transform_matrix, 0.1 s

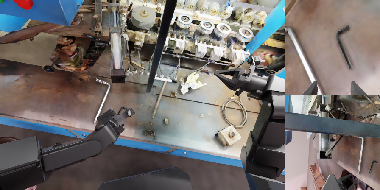R 474 -266 350, 65 70 -28, -4 -33 -94, 0. L 452 110 108, 59 -18 -79, -76 -46 -47, 35. Camera 230 88 766, 42 -16 -89, -18 -98 9
right matrix: 0.755 -0.040 0.654 0.474 -0.628 -0.333 0.704 -0.266 0.190 -0.942 -0.277 0.350; gripper: 0.000
left matrix: 0.278 -0.756 0.593 0.452 -0.871 -0.459 -0.176 0.110 0.405 -0.467 -0.786 0.108; gripper: 0.035

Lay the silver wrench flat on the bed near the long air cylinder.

right matrix: 0.754 -0.041 0.655 0.474 -0.628 -0.334 0.703 -0.266 0.190 -0.942 -0.277 0.350
left matrix: 0.224 -0.839 0.496 0.443 -0.903 -0.369 -0.217 0.088 0.366 -0.399 -0.841 0.116; gripper: 0.038
